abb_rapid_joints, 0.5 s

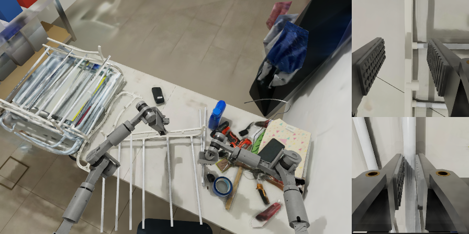R joints -24 77 31 -75 60 85 68, 485 -131 48, 14 0 -99, -4 -100 -1, 10. L joints 7 91 -55 -45 -60 87 36, 633 96 171, 16 -30 -94, -98 -13 -13, 42. Camera 74 31 1307, 49 1 -87, 6 -100 2
T_ROB_R: MoveAbsJ [-24.3,77.1,31.3,-74.9,60.4,85.5,68.1], vmax, fine, tool0;
T_ROB_R: g_MoveTo 10.4;
T_ROB_L: MoveAbsJ [7.1,90.7,-55.4,-45.2,-59.5,86.9,35.8], vmax, fine, tool0;
T_ROB_L: g_MoveTo 42.3;

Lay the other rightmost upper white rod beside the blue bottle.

T_ROB_R: MoveAbsJ [-23.5,77.4,32.5,-68.5,60.6,83.7,61.5], vmax, fine, tool0;
T_ROB_R: g_MoveTo 0.0;
T_ROB_L: g_MoveTo 44.5;
